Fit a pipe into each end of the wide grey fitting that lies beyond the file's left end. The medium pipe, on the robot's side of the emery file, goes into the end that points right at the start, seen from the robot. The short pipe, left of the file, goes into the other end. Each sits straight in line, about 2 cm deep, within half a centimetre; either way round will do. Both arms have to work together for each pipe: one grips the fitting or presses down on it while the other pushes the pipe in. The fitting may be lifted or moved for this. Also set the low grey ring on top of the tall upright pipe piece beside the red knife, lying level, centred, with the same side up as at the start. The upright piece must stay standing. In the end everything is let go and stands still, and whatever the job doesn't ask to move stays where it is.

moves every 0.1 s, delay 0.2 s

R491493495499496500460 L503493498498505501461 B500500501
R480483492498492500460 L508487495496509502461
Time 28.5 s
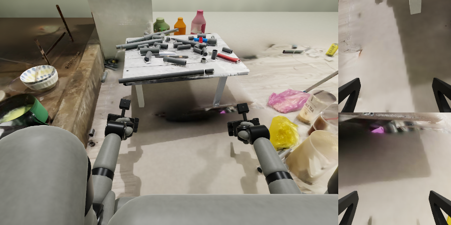C546 R588662384516567573597478499089e575607267 L447659386488566574598520498089e455606268

R467474487497488500471 L511478493495515503475
R461473483495486501491 L515476491493518503500
R460473481495485501500 L513474490492518504500
R463472481496485501500 L512473490493518504500
R462472480495484501500 L513473490493518503500
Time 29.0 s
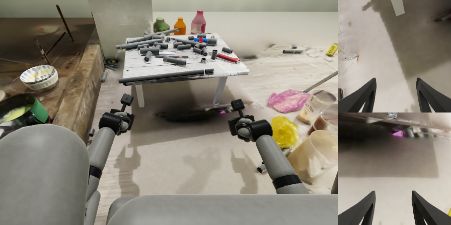C546 R576652378505571570596478516045e580606262 L450649383500572569594523476050e446602267

R461472480495484500500 L512475489492518504500
R462470481495485500500 L513474489492518504500
R462467483496485501500 L512473490492518504500
R462465484497485501500 L511473490492518504500
R462468483496485500500 L511473489493518504500
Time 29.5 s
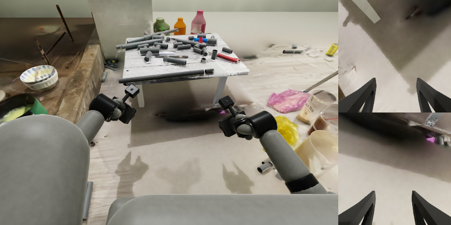C546 R558639367487578561589482542045e589602261 L457635378515581557581524446050e431589270

R461469482496484500500 L511472489493518504500
R462466483496484500500 L512473489492518504500
R463466482496485500500 L512472490493518504500
R462466482496485501500 L512470491494518504500
R462466482497484501500e507475527 L510471492494518504500
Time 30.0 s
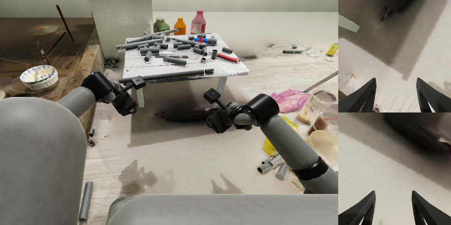C546 R542627358474582551577487562045e595596267 L462624373524588541561519423050e421572275

R462467481497484500500e505473529 L511471492493518504500
R466466483498486499500 L509472492493518504500
R465465484497486500500 L507473492493517505500
R460464482497485501500 L508473491493517505500
R461465482497485500500 L509473491493518504500
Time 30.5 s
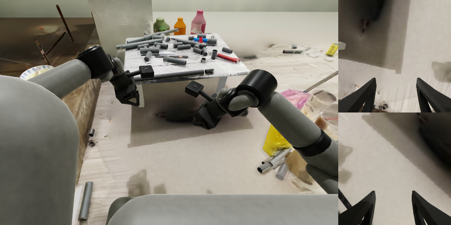C546 R523611347461586533557495582045e596584281 L470607368529594519529510405050e419553281

R471472487498488499500 L508477493495515503500
R475475490499489500500 L508482494495513503500
R486487495500494499500 L506493496496508501500
R492495496 L502501499
R497500498 L500504499
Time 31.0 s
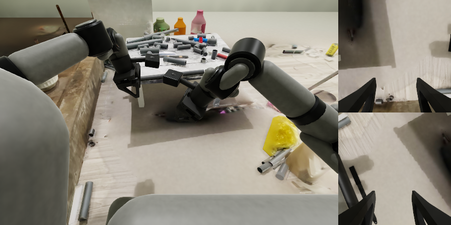C546 R508597340454587519539500592045e593572293 L474595364526597502504501400050e420543284

L501504499
L501504499
L501504499
L501504498
L501503498
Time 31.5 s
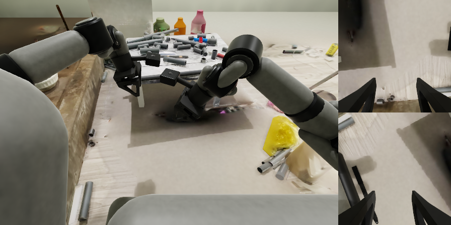C546 R507597339454587518538501593045e592571294 L474594364526597502503501400050e421543284

L500502499
hold
B505500500
B510500500
B515500500
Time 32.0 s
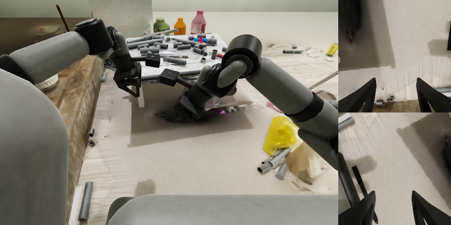C546 R506597339454587518537500593045e592571294 L474595364526597501503500400050e421543284

B518500500
B519500500
B520500500
B520500500
B520500500
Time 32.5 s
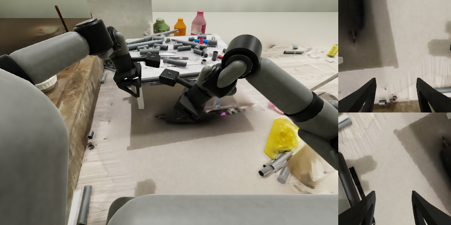C546 R507596340454587519538500592045e592570294 L475594365526597501502500400050e421542286

B519500500
B519500500
B519500500
B519500500
B519500500
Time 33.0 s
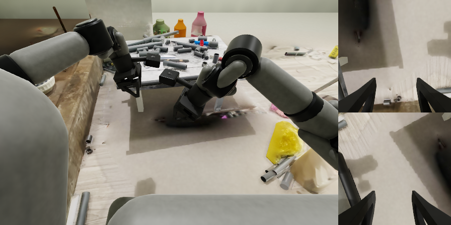C546 R504594342454587518538500593045e589568297 L472592367526597501502500400050e418540287

B519500500
B519500500
B520500500
B520500500
B520500500
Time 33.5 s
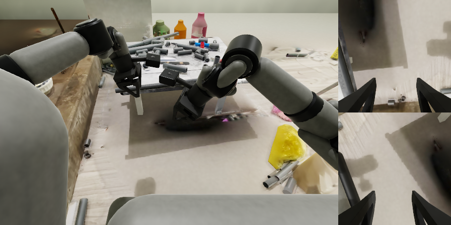C546 R511593342454587519538500592045e596567296 L479591367526597501502500400050e425539288

B520500500
B519500500
B519500500
B519500500
B519500500
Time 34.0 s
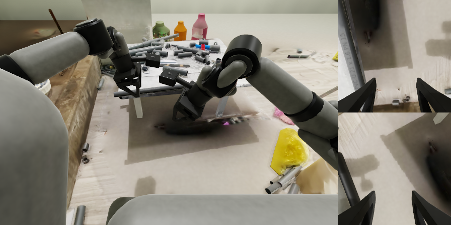C546 R505595339454587518537500593045e591569294 L473594364526597501503500400050e420541284

B519500500
B520500500
B520500500
B520500500
B519500500
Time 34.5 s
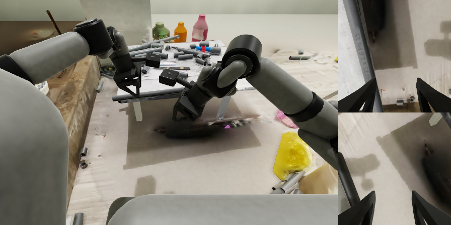C546 R503594342454587518537500593045e588568298 L470592367526597501503500400050e417540287

B519500500
B519500500
B519500500
B519500500
B519500500
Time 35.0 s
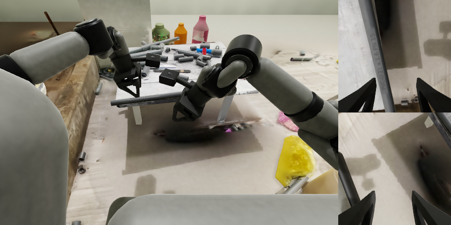C546 R507594340454587518538500593045e592567295 L475592365526597501502500400050e421540285

B519500500
B520500500
B520500500
B520500500
B520500500
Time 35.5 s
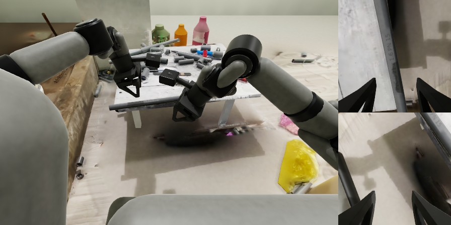C546 R507592338454587519539500592045e592566292 L475590364526597501501500400050e421538284

B519500500
B519500500
B519500500
B519500500
B519500500
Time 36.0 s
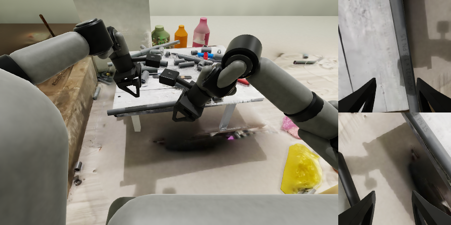C547 R503598340454587518537500593045e589572295 L471597365526597501503500400050e417544285

B519500500
B519500500
B520500500
B520500500
B520500500
